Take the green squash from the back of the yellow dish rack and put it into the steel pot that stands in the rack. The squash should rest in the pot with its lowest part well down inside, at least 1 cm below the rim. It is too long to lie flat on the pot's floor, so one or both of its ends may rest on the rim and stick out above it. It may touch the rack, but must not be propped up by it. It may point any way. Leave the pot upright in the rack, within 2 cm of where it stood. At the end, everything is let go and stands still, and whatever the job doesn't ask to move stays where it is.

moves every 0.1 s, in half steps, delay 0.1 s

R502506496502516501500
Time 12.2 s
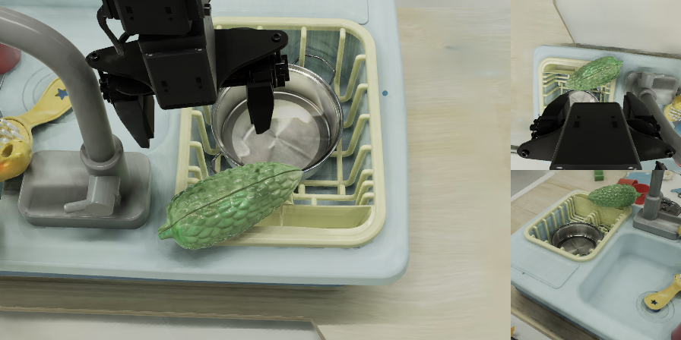C564 R493604309511599489599490507056

R504508493504534502500
R504510493504538502500
R509512491504536500500
R509512491504536500500
R508514493504536500500
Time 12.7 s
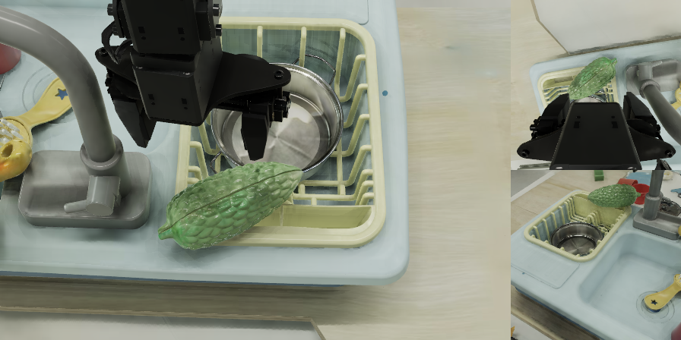C564 R493606307507599490597491477056

R508514493505536503500
R507512492504538502500
R507512495504536500500
R506512494504536502500
R506512494505538503500
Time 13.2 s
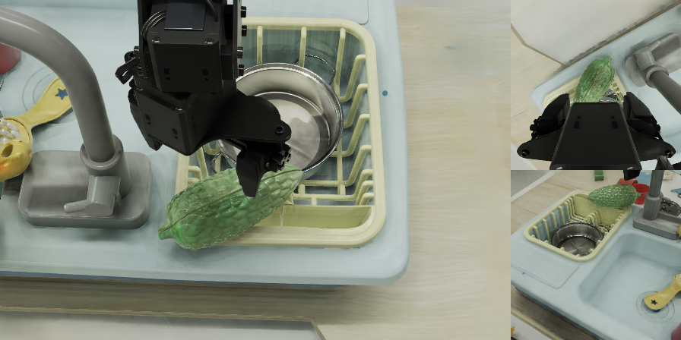C564 R494610306503600493583494445056

R506512494506538501500
R506506497502520501500
R505506496502520501500
R505508496504532502500
R504504497502520501500
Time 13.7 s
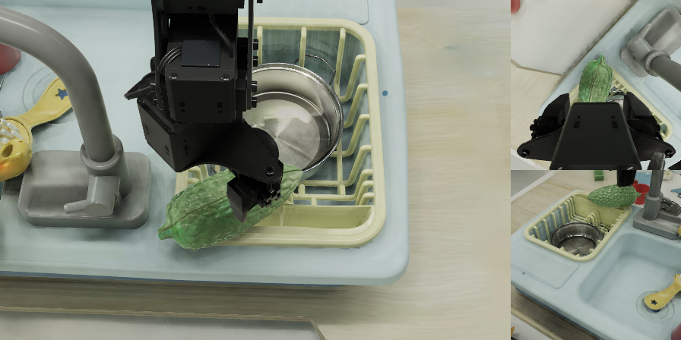C564 R494614305501600497564497423056

R505504496502522501500
R504508497504534502500
R504506497502520501500
hold
R503494499
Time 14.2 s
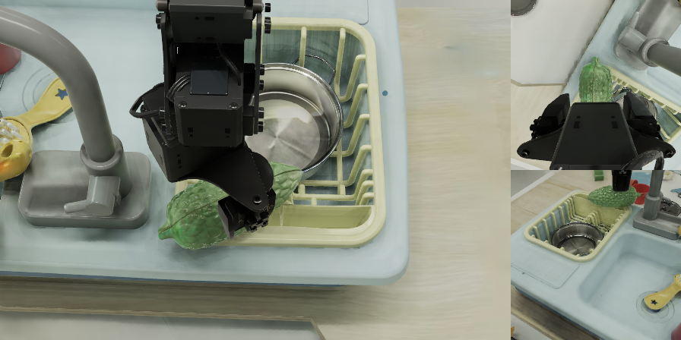C564 R494616304500600500549500413056

R503494499
R502496501
R502496501
hold
hold
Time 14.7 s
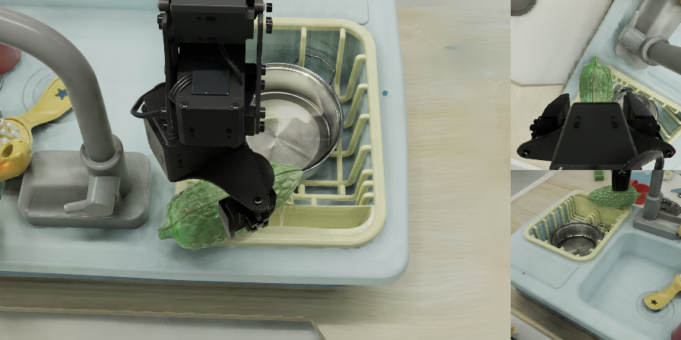C564 R494616304500600500548500412056

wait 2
R503522499
R504546500
R505550503
R503544504
R501532503
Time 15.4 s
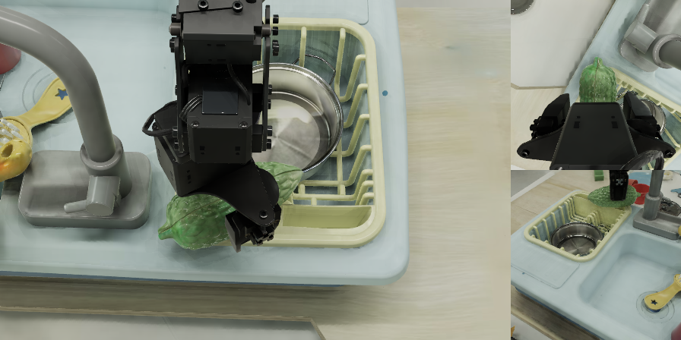C564 R495622304500600498548498412056

R501522503
R499514502503500499475
R500508500503500499475
R502506501502500501487
R502506501500500500493
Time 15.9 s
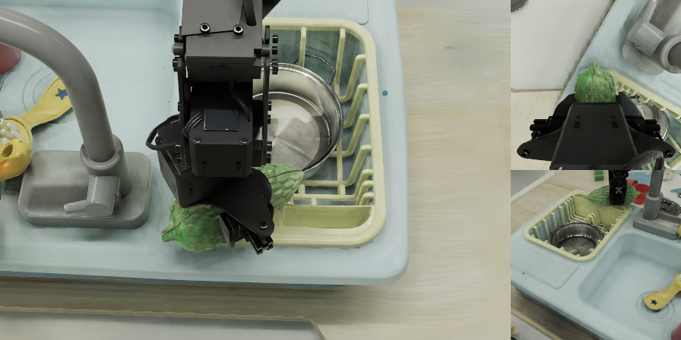C564 R495624304500600499548499412040

R500506500501498498493
R500506500501498498492
R500492500
R499478502
R500464500
R499450497
R500464496
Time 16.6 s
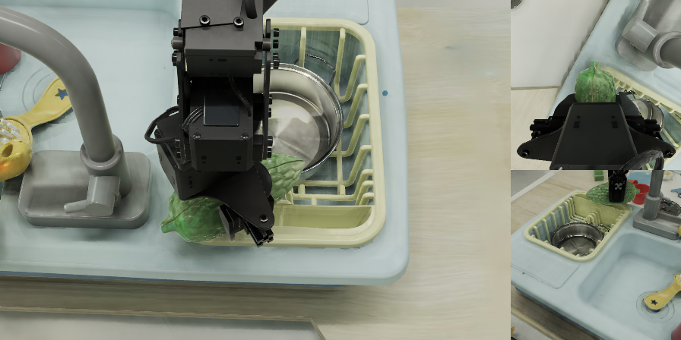C564 R495622305499600502548502412040

R500484496
R501490498
R500492500
R498492499
R500492500
R500496500
hold
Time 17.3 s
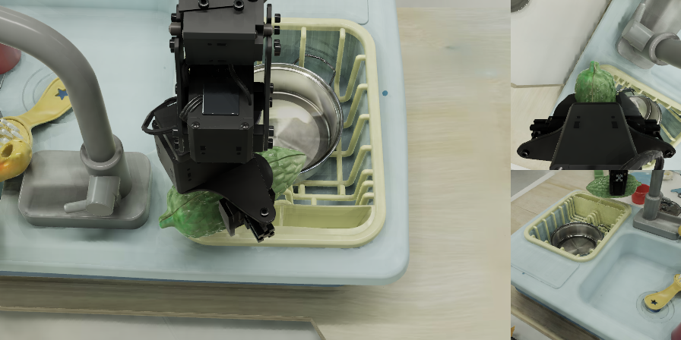C564 R495619304499600501548501412040

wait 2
R509498521501500498490
R517496544503500495490
R521500562504500493490
R526506569503500495490
R525506562500500496490
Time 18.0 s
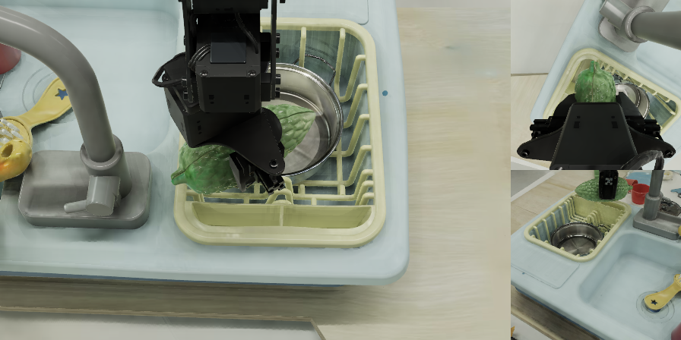C564 R497619313502600503549502413040

R526522556501502494490
R523540554503502495490
R519542549
R514546533503500495490
R512552520505502491490
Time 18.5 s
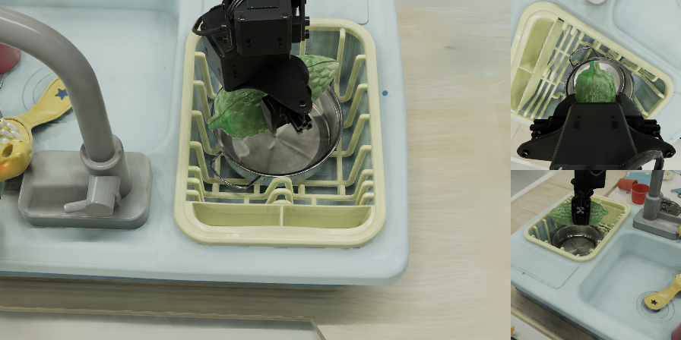C564 R502626325506600504549501413040

R506548515505502496490
R502542508
R502530505
R501522507
R502514505503500499518
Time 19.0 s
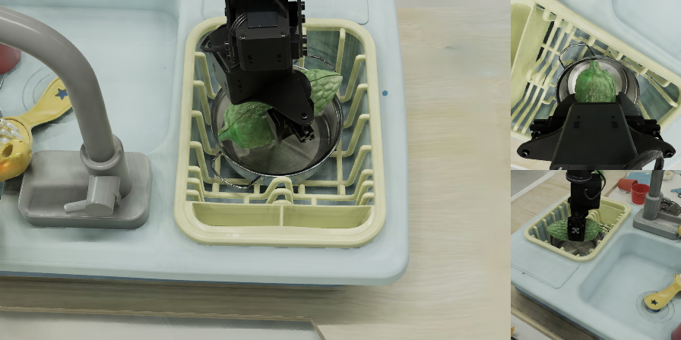C564 R504633327509600503548499412040

R503510504503500499518
R503510504504500500511
R501510503
R501510503
R501506503
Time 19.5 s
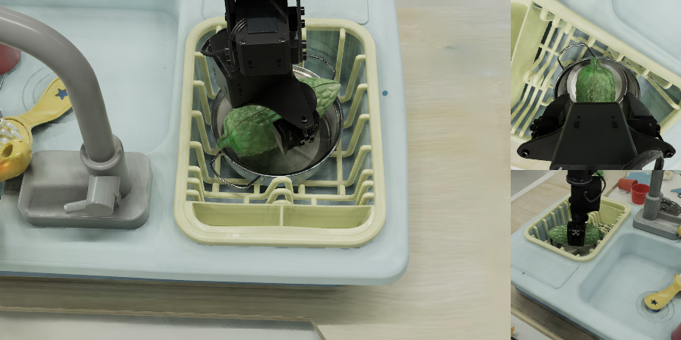C564 R504634327509600504548500412055

R501482503
R501458503
R500426500
R501402494
R499434493493502501500
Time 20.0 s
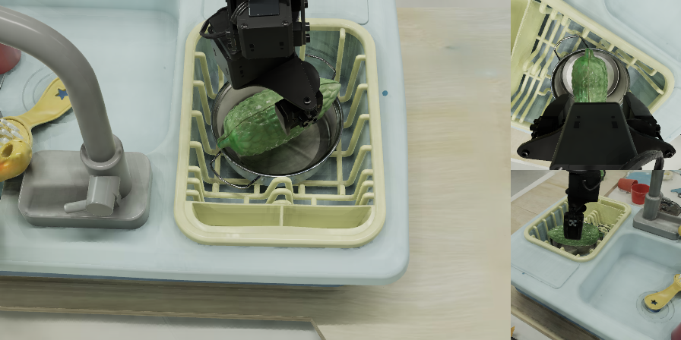C564 R504626329509599510549504413055

R498474495494502499500
R498494499
R498494499
R498494499
R498494499
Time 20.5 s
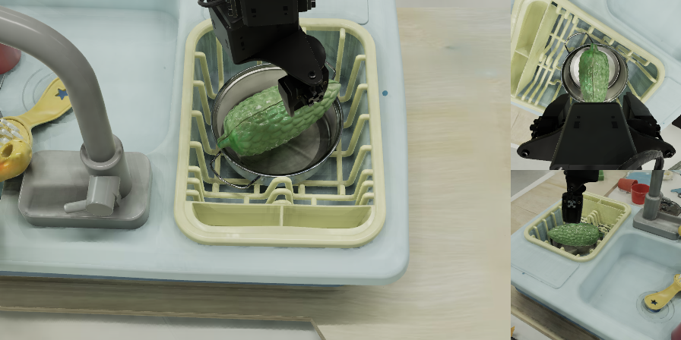C564 R504621328509599507549502413055

R498496499
hold
hold
hold
hold
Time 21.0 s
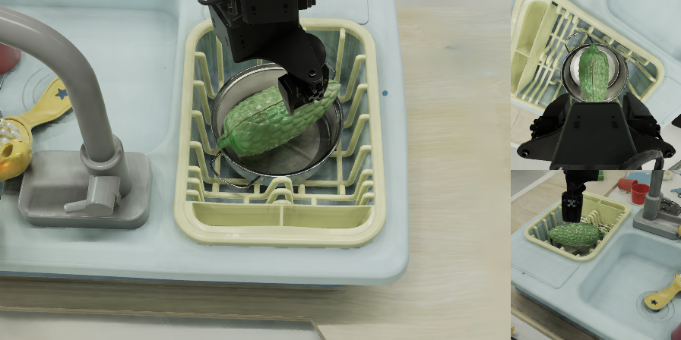C564 R504621328509599507549501413055

hold
hold
hold
hold
hold
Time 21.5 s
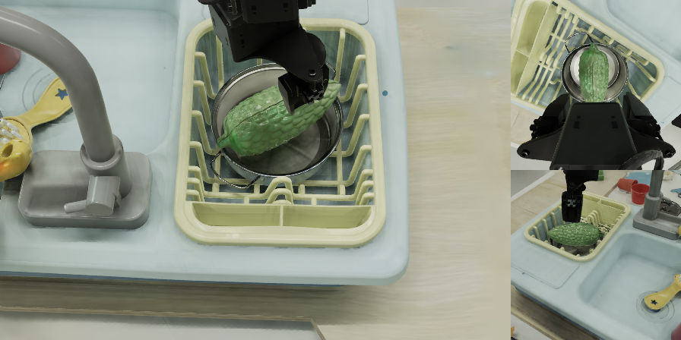C564 R504621328509599507549501413055

done
